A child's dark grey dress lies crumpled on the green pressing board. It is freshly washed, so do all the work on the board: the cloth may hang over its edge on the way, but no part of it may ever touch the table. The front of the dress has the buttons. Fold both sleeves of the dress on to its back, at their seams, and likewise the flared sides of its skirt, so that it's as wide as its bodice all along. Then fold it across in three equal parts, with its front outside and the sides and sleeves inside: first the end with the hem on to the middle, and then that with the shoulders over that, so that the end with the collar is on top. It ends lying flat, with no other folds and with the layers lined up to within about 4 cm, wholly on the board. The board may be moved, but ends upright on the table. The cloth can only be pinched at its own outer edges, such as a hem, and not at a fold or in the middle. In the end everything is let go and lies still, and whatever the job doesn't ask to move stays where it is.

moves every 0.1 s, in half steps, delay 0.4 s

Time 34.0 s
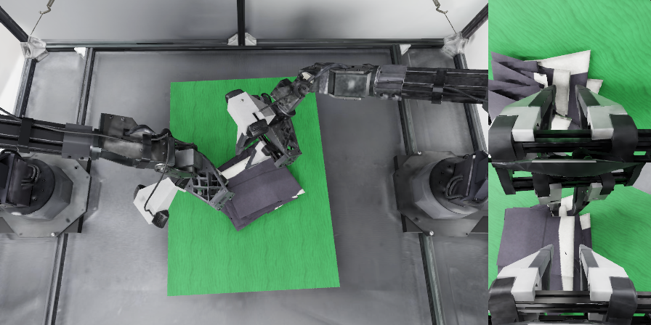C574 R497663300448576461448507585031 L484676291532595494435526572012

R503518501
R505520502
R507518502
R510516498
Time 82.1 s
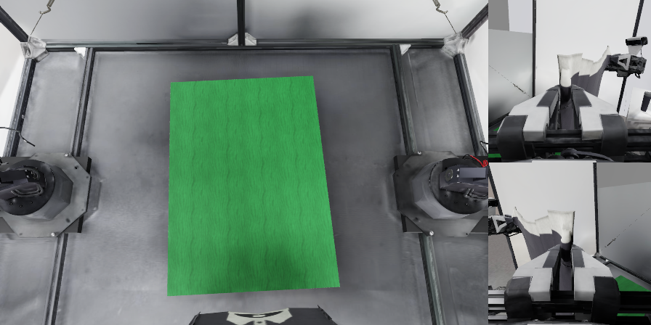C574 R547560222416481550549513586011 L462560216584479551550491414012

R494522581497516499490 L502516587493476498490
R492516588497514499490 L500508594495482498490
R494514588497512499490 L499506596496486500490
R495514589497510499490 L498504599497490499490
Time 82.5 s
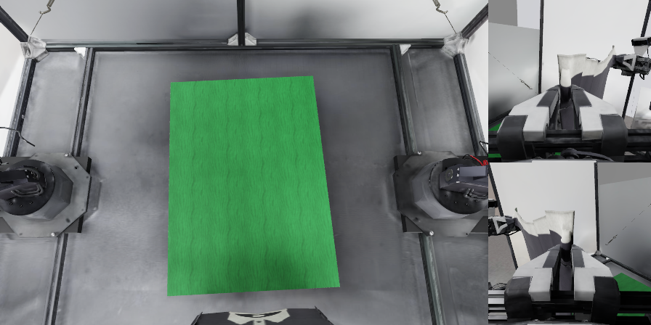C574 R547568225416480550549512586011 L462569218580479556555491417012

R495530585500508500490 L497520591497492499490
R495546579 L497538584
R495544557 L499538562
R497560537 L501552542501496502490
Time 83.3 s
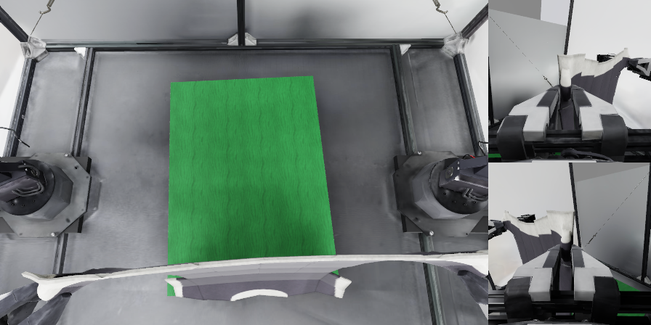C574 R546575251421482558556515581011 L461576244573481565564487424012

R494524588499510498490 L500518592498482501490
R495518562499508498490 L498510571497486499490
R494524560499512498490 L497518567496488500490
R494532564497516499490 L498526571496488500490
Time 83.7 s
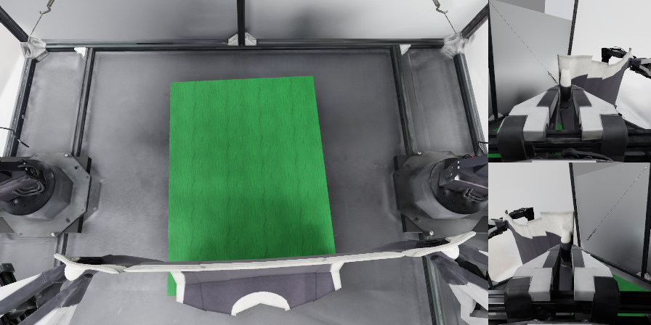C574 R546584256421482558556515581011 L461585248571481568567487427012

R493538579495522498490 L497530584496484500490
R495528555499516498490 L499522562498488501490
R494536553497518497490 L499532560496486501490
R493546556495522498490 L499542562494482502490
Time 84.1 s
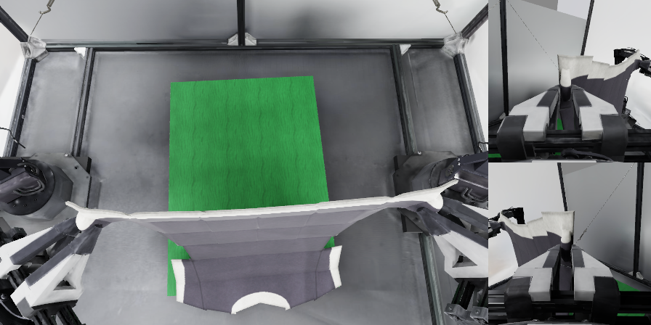C574 R545587269424483563561517578011 L461587262565483574572484432012

R493556569492528496490 L499550573494478502490
R494562570492534495490 L498556575490472502490
R494568566491538493490 L499562573488466502490
R496554546493530494490 L500550551492472503490
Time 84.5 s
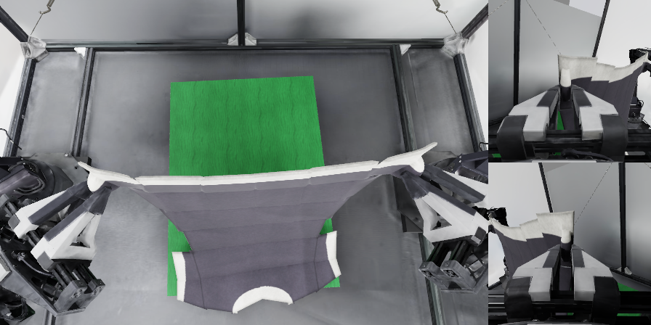C574 R544590278430486570567520571011 L461591271561485578576482438012

R496556546495526493490 L500552551493474505490
R496560553493524494490 L498556558492474503490
R495566562493528492490 L496560565492472503490
R494566566493526492490 L496560572491472505490
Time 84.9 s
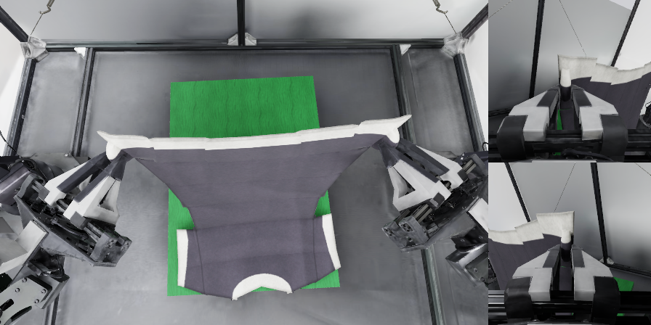C574 R543599289444493582579524556011 L461599283548491587585478451012

R494566566493524492490 L498562571491476505490
R498568569491524493490 L498564571491478505490
R498552548495516493490 L496546553493484505490
R500554547495516491490 L495548551493484505490
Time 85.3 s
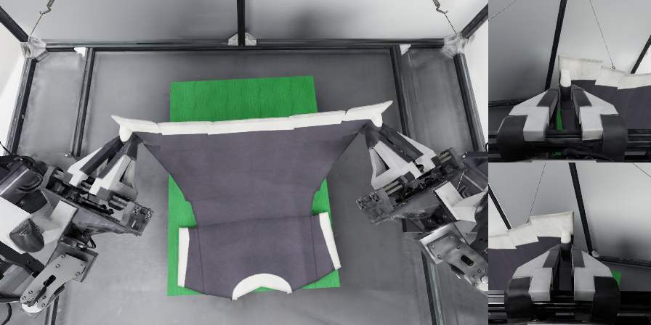C574 R543607298455499589586526543011 L461607292535497594591476465012

R500560551493518492490 L497556555491482505490
R500570564490520491490 L496566565489478506490
R502552551493516494490 L495548551493484505490
R503556548493516492490 L493550550493484505490
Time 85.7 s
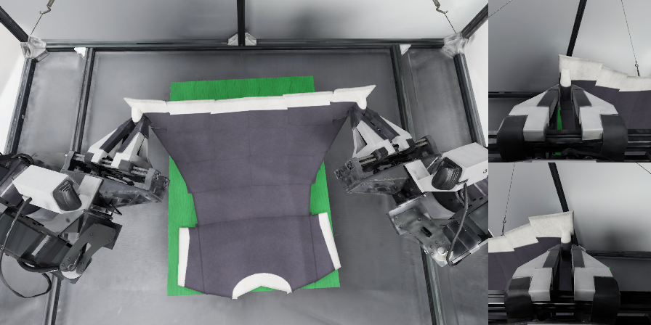C574 R542616308465505594591527532011 L462615302525504597594475477012

R502564551491516493490 L493558551491484505490
R503572561488520491490 L491570563488482507490
R506556547493516492490 L491550550491486505490
R506556545492514490490 L492552548491486505490
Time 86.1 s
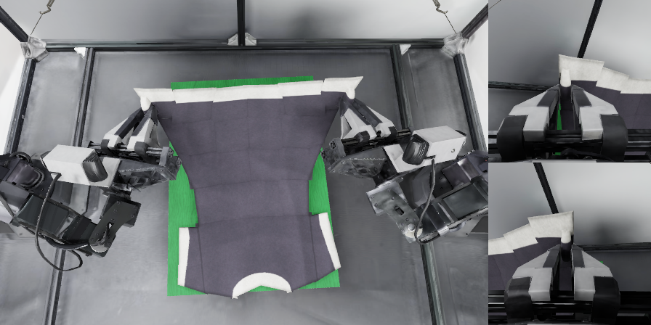C574 R541624316473511596593527523011 L462623311516510598596475487012

R505564549490514491490 L493558551489484504490
R506574562488518490490 L491570563488482507490
R508556546491514493490 L488552549491486505490
R510556543490514491490 L488552547491488505490
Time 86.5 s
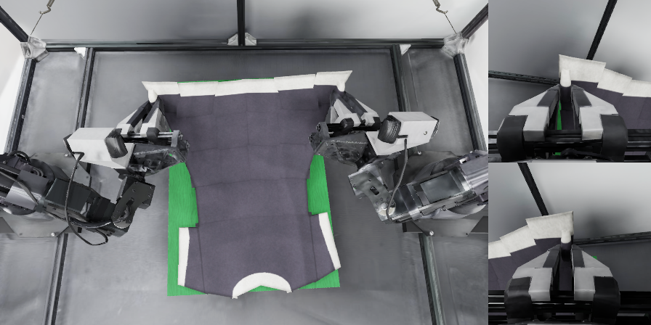C574 R540632324481518597595527514011 L462632319509517598597476495012

R506566547486514492490 L490560548488488507490
R509576559484516491490 L488570560484484508490
R510554545489512493490 L488552547489486504490
R507554542485512493490 L487552545484488504490
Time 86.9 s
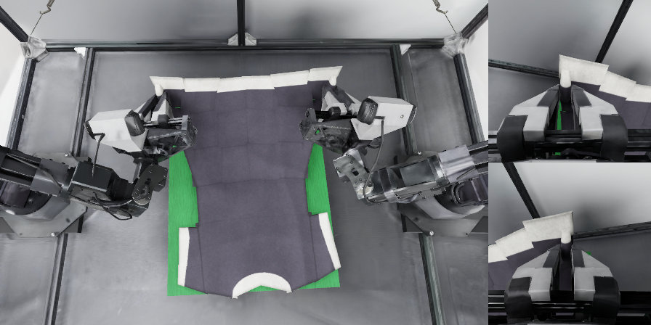C574 R540641331488525596597525506011 L462641327502524597597477504011

R503562544478512493490 L489560547480490503490
R504570552476512492490 L490568553476488505490
R505572556469512492490 L489572557470488505490
R505574554465510492490 L491570557465488504490
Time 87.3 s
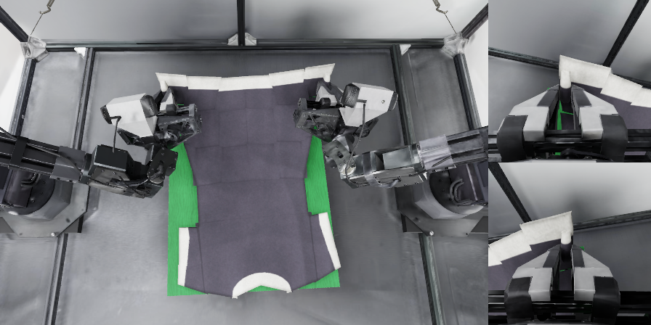C574 R540651339494533594598522498011 L461650334495532595597480512011

R506554538473508495490 L490550542473492501490
R507544531471508496490 L492542535470494500490
R506542528464504496490 L494538530463498499490
R508538527459504498490 L493534528458498496490
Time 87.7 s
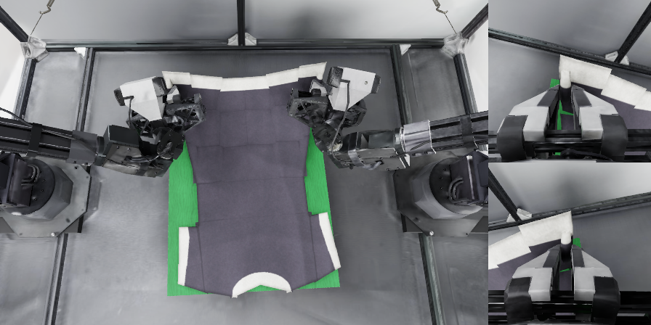C574 R539662346500548588598517491011 L461661342490547588597484519011

R510534526455504499490 L491526527457496494490
R507524519456504501490 L493516522459496492490
R505518513459504504490 L494512517461498493490
R505514513461506504490 L494510517463496492490
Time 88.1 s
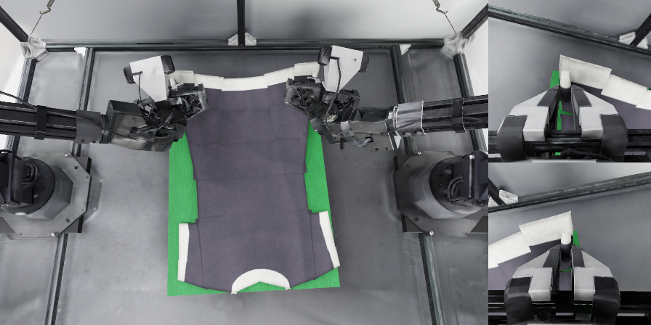C574 R539670351502564577598512487011 L461669347489564576597490522011

R505516513461506504490 L495508517462496490490
R503512509474506503490 L496502512476496492490
R505514509474506503490 L496502512478496491490
R502514506471502502490 L498504511474496493490
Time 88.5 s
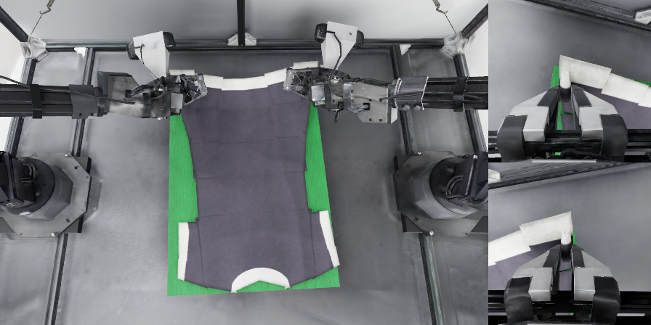C574 R540674354503581558599507486011 L460674350490581558597495523011

R503514508473504501490 L496506512475496494490
R506514511469506503490 L493508515473494495490
R501514508465504502490 L494512513466496495490
R505512509471506502490 L495510510473496495490
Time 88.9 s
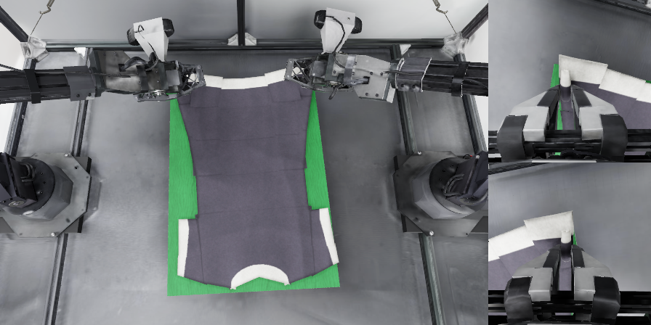C574 R540675355502590543599505485011 L460675351493590544597496524011

R504508505482506502490 L495504508483494495490
R500504500492504501490 L495502504493496498490
L497500503
L497500503
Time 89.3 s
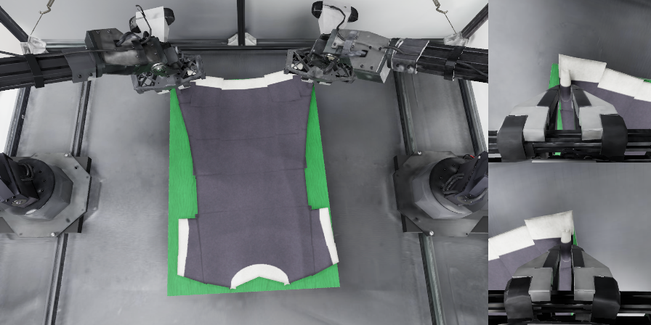C574 R540677356502596527599503484011 L460676353495596528597498524011

L498500505
L497500503
L497500503
hold
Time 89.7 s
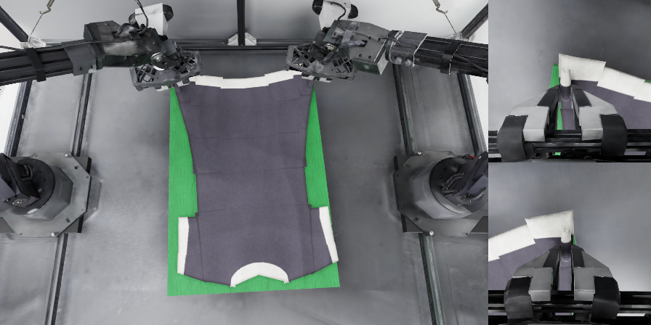C574 R540678356502597523598502483011 L460676353496597523597498525011

hold
hold
hold
hold
